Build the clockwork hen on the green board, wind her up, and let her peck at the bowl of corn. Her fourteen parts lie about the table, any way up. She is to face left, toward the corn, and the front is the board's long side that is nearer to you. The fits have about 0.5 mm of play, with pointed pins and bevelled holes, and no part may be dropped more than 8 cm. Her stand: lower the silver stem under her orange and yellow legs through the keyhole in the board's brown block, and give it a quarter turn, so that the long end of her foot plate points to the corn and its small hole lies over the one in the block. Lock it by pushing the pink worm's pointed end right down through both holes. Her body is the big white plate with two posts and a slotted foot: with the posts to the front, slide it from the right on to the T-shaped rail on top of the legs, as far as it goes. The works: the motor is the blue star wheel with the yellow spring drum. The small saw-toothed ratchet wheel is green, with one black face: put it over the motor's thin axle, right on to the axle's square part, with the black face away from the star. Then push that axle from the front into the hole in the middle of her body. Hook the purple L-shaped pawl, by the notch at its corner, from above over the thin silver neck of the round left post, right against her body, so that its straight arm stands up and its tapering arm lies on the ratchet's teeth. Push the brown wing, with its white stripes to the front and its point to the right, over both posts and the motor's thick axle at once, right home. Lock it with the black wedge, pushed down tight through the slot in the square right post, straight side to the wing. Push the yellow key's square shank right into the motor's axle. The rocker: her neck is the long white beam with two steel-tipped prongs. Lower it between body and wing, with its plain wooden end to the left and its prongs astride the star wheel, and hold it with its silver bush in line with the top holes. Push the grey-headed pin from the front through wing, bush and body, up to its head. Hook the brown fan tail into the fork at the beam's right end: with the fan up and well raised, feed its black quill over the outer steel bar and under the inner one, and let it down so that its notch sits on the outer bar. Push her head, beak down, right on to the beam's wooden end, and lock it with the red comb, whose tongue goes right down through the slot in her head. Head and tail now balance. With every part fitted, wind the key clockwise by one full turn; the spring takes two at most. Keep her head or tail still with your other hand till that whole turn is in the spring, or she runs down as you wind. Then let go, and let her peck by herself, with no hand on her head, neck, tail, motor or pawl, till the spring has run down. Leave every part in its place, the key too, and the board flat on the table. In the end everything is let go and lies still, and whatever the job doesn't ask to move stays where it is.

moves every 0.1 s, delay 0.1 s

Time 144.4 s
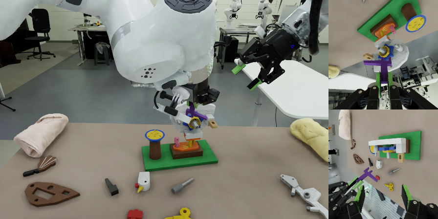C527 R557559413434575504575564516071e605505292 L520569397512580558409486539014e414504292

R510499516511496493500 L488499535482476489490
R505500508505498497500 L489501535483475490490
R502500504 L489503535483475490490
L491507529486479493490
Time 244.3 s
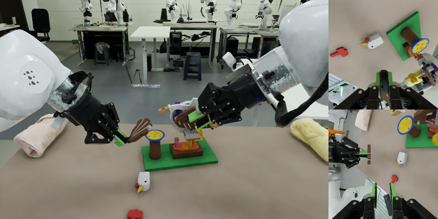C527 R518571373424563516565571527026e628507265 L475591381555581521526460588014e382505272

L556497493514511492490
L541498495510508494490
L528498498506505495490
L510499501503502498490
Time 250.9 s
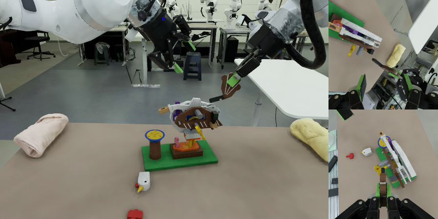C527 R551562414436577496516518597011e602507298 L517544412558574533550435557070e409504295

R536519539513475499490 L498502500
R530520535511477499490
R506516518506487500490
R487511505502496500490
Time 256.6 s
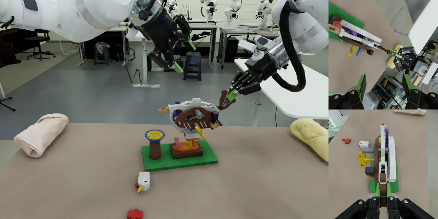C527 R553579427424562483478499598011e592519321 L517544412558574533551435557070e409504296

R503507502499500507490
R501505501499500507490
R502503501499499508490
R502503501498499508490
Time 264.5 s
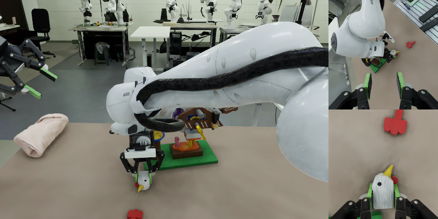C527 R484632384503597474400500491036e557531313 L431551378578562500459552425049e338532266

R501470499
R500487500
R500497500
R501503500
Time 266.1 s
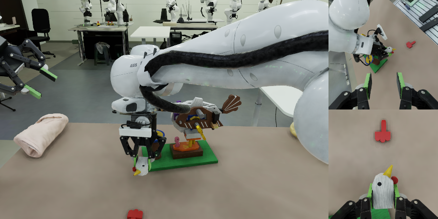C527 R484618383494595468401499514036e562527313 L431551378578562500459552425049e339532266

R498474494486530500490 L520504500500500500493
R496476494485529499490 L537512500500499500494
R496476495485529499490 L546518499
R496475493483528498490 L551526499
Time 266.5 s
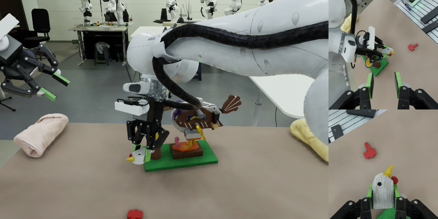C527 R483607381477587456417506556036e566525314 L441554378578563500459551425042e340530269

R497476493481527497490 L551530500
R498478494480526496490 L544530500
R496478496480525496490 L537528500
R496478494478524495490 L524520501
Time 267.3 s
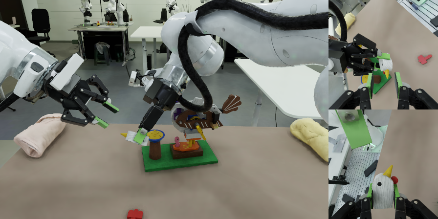C527 R480589377447559439479561577036e573523318 L467572377578563501459551424042e345523282

R497484495476517494490
R498489496482511496490
R498492497488507498490
R498495498494503498490
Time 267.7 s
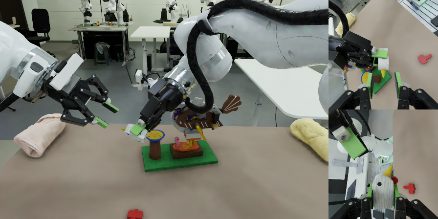C527 R480584375438545436499582558036e575523319 L467572378578563501459551424042e345523281

R499497499
hold
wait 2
L507505501
L514510501
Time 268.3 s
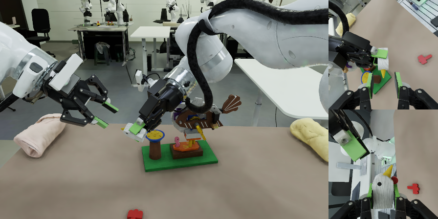C527 R479583375437543435501583555036e575523319 L467572377578563501459551424042e345523282

L519513502
L517512503
L513509503
L511509502
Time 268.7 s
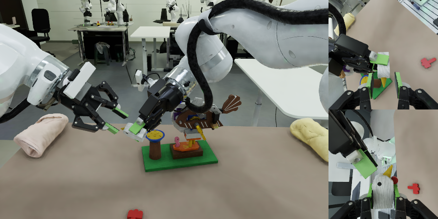C527 R479583375437543435501584555036e575523319 L474576377578563501459551424042e348521286

L511509502
L510509502
L506505502
L502501501
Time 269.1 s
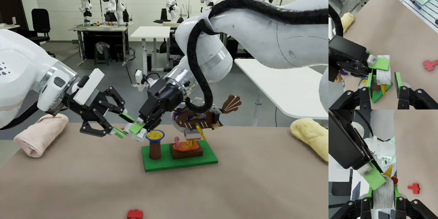C527 R479583375437543435501584555036e575523319 L478579378578563501459551424042e350520290

L500500501500500500460
L500500501500500500460
L500500500500500500461
L500500500500500500470
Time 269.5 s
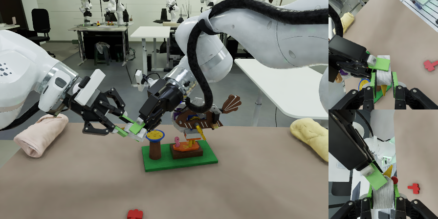C527 R479583375437543435501584555036e575523319 L478580378578563501460552424028e350519290

L500500500500500500474
L500500500500500500474
L500500500500500500474
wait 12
R500500500500500500514
R500500500500500500508
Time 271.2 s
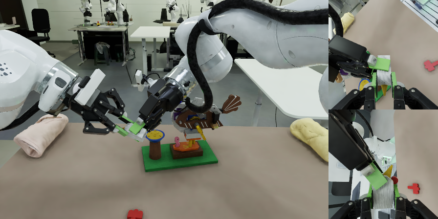C527 R479583375437543435501584555036e575523319 L478580378578563501460552424026e350519290

R500500500500500500508
hold
hold
hold
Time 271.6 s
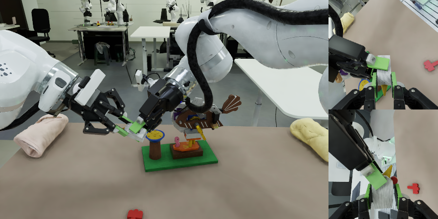C527 R479583375437543435501583555044e575523319 L478580378578563501460552424026e350519290

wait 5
R506496506
R511492512
R522484519500502498526
R528481522501505495526
R538475518503515488524 L501500507497497498490
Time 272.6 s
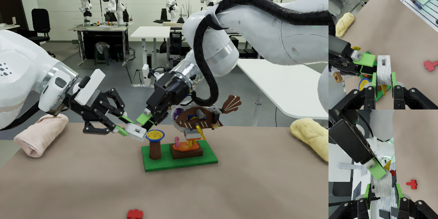C527 R485578381436544437504584555051e578522318 L478580378578563501460552424026e350520290

R544471513505524482514 L501499515494493496490
R547471507507529481505 L502500527489487492490
R545476506506529482500 L502502535485483490490
R544485510505530485500 L502506541482482487490
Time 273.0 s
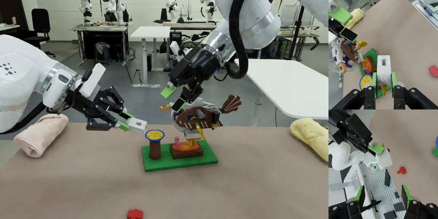C527 R504566388432564464543574551070e591509302 L478579386583556505476544414026e350520295

R545486512505531487500 L503508543480482486490
R547487510505532489500 L503512544480483485490
R547488509506533490500 L503513543480484484490
R544493510506532493500 L505513537483488486490
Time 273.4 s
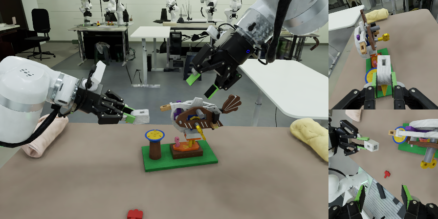C527 R523558393436577500574561527070e607503282 L478583403590541514507517402026e350525308

R541496509507530495500 L508511530487491489490
R531500507505522497500 L514503518493495495490
R521500505504515498500 L517497508
R509500503502506499500 L511496502
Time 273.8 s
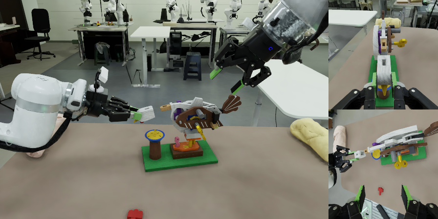C527 R538556397446579529583556501070e615504267 L482587413593532518519500402026e349533321

R504501501 L502499502
L497500501
hold
hold
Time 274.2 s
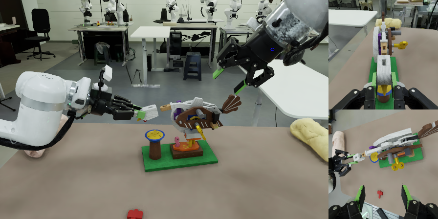C527 R540556398448579532583555499070e615504265 L484586414593533518519500402026e351532322

hold
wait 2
L504499501
L509498502501500500490
L511497503
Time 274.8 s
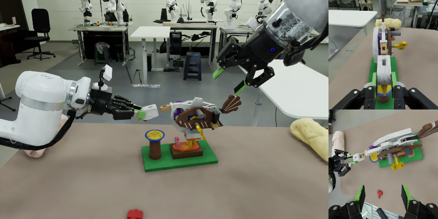C527 R540556397448579532584555499070e616504265 L485586414593532518519500402026e351532322

L510499503
L507500503
L506499503
L505499502
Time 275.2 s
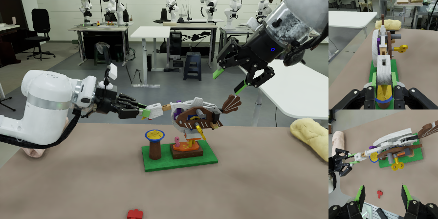C527 R540556397448579532584555499070e616504265 L488585414593532518519501402026e353532325

L502500501
L500500501
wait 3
L505499502
L509498502
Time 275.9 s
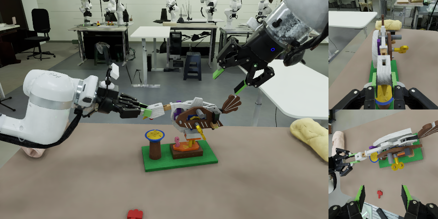C527 R540556397448579532584555499070e616504265 L489585415593532519519501402026e354532326

L512497503
L512497503
L510498503
L510498502500499500490
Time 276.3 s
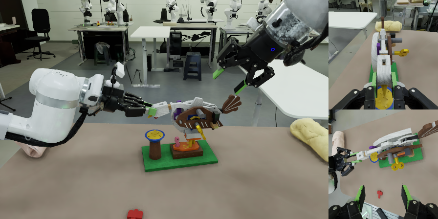C527 R540556397448579532584555499070e616504265 L493584415593532519519501402026e356532328

L506499502
L503499501
hold
hold
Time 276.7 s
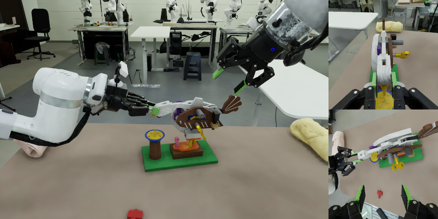C527 R540556397448579532584555499070e615504265 L495584416593532519520501402026e357532329

hold
R503499505495505500463 L500501500500500499490
R507499511491509500463 L500503500501500497490
R514499521484515499465 L500504500501500496490
R517500528479521499475 L500505500501500496490
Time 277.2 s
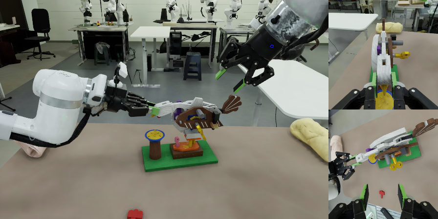C527 R542556400451582529582555485053e613504269 L495584416593530519520501402026e356534330

R519501531477524498485 L500504500501500497490
R518501531477525497494 L500503499501500497490
R520504530478525496500 L500502499501500498524
R520505530479526495500 L501501500501500499524
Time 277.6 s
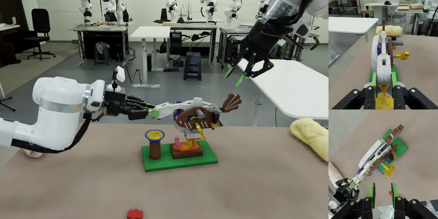C527 R551558412462591517569540440032e605504285 L495586416595526520520501402026e353540332

R520509530481527494500 L492498498500500500524
R519510530481527493500 L483497496500500500517
R518513529483526493500 L475497487495499504514
R517514528484525493500 L475498479491498507506
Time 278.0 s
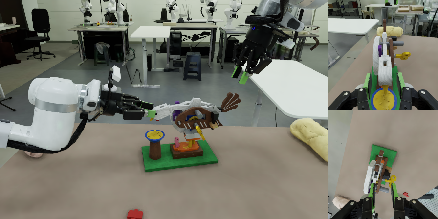C527 R560563424474597504539514409032e598508303 L491585415595526520521499402050e351538329

R508518517491515495500 L487503472485496513505
R500519506496505498500 L495507470481494514500
R498511499 L499512469479492517500
R500503499 L496512468479490517500
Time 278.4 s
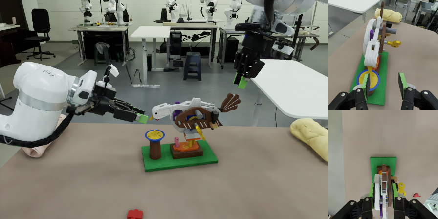C527 R563570430480598496521501402032e595514315 L486587405587546518530481406056e360520312

L494514467480489517500
L494513468481488517500
L494514468482486517500
L494516468483485518500
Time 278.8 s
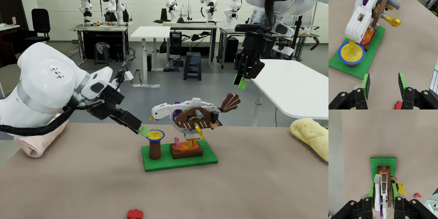C527 R563570430480598497520501402032e595514314 L485592391570570514551465422056e378506294

L494520466484483520500
L494521466484482521500
L494524465485480522500
L494525465487479522500
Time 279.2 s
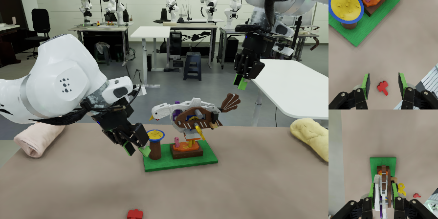C527 R563571430480598496521501402032e595514314 L484601376544590508578467448056e387503285

L495527465489478523500
L495528465491477524500
L496536474494481520500
L497541481497486515500
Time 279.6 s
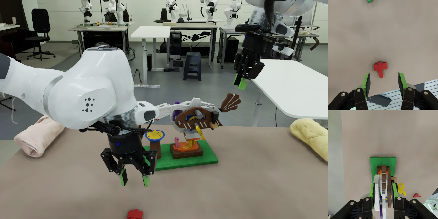C527 R563571430480598496521501402032e595514314 L482614361510599501598490481056e397502284

L497537493499493506500
L499526500
L498510503
L498503500
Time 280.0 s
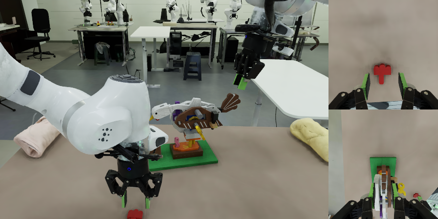C527 R563571430480598496521501402032e595514314 L482627357501600500600499490056e405502289

hold
hold
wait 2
L498506500
L498514500500501501500
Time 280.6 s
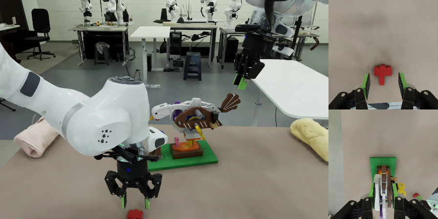C527 R563571430480598496521501402032e595514314 L482627357501600500600499490056e406502289

L499518501
L501517502
L501511501
L500508500
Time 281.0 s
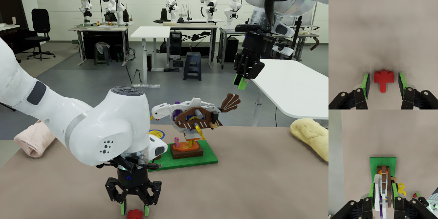C527 R563571430480598496521501402032e595514314 L481634357500600500599500489056e408503291

L501504501
L501502501
L501500501500500500460
L500500501500500500460
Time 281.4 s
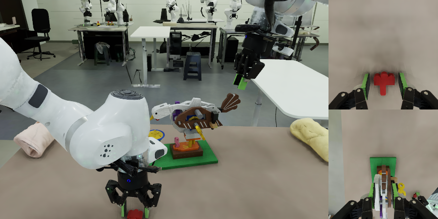C527 R563571430480598496521501402032e595514314 L481635357500600500599500489054e409503292

L500500501500500500460
L500500501500500500460
L500501500500500500461
L500501500500500500461
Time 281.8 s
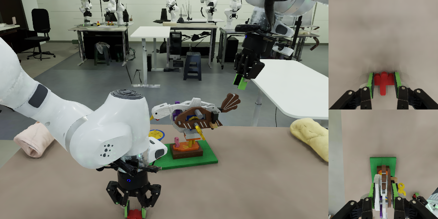C527 R563571430480598496521501402032e595514314 L481635357500600500599500489039e409503292

L500501500500500500461
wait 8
L500488500
L500475500
L500465500
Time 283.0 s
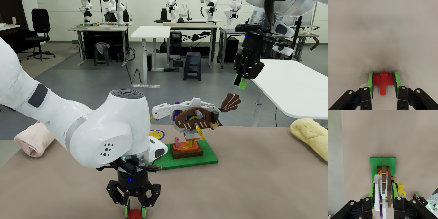C527 R563571430480598496521501402032e595514314 L481633357500600500599500489039e408503291

L498467499
L498484500
L499495500
hold
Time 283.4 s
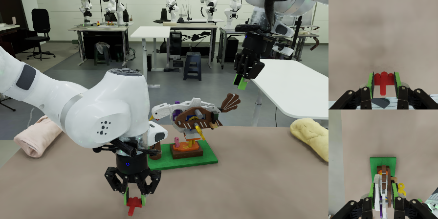C527 R563571430480598496521501402032e595514314 L481623357501600499599499489039e403502287

hold
L499498501
L499498501
L499498500
hold
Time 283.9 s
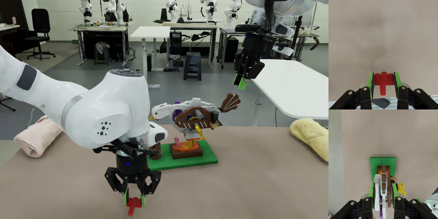C527 R563571430480598496521501402032e595514314 L481623357500600500599500489039e404502287

hold
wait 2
R496510498500501499500 L501490506505498501490
R492521497501502499500 L503481513510496502490
R491527497 L506464525519494503490
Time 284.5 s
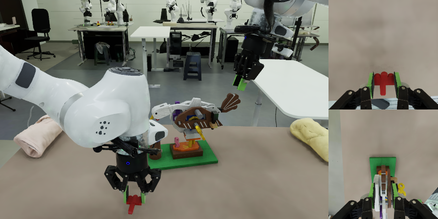C527 R562573430480598496520500402032e595514314 L482621359500600505600501491039e403502286

R494524497501501498500 L506457532524492504490
R498518498 L507451539529490503490
R497517499 L507451540530489503490
R498510500 L508453542532490502490
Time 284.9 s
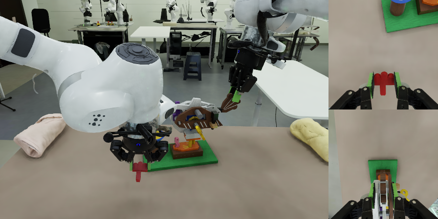C527 R559582429482598497519500402032e594513313 L485602373493592540600505505039e400502280

R500503500 L509455541532491501490
R500498500501500500468 L509460539531492500490
R501500499500500500468 L509463540530492499490
R501500499500500500471 L511465539531493498490
